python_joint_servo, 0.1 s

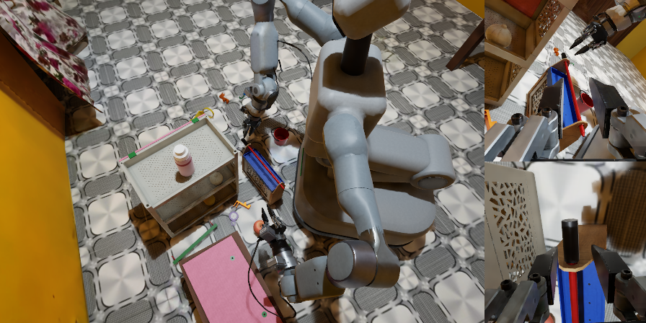R joints 48 72 -122 123 -143 31 3, 325 -79 253, 20 17 -97, -70 -67 -26, 32. L joints 4 9 102 -92 -100 -33 76, 186 326 361, 44 -89 -16, -64 -43 63, 23. Camera 208 707 1366, 9 -49 -87, -98 -18 0
right.servo_j([0.831, 1.258, -2.136, 2.155, -2.493, 0.535, 0.050])
right.gripper.move(0.032)
left.servo_j([0.078, 0.156, 1.776, -1.598, -1.743, -0.583, 1.331])
left.gripper.move(0.023)

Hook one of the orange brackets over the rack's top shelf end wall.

right.servo_j([0.824, 1.155, -2.142, 2.128, -2.396, 0.501, 0.034])
left.gripper.move(0.024)
